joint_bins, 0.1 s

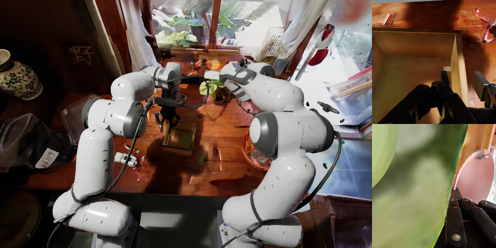R joints -16 24 20 -115 38 181 41, 751 -286 220, 68 12 -72, 71 11 69, 3. L joints -10 46 -10 -85 -2 82 -13, 451 93 80, -75 11 -65, 13 99 1, 40. Camera -92 -33 1156, 48 2 -88, 4 -100 0

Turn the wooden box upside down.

128 128 128 128 128 128 128 0 128 128 128 126 128 130 129 114
